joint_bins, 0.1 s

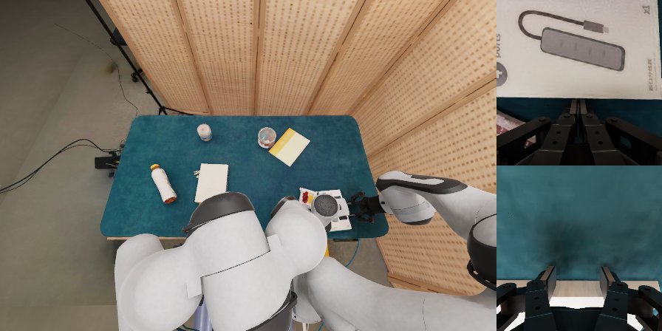R joints -53 21 9 -140 16 137 -24, 305 -483 20, -9 43 -90, -98 -19 1, 45. L joints -63 37 -5 -119 -28 175 -5, 274 -337 25, 6 -34 -94, -98 -20 1, 1. Camera 158 8 846, 37 4 -93, 10 -99 0

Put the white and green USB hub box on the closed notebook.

128 126 129 125 129 129 128 135 127 130 129 131 129 126 126 1
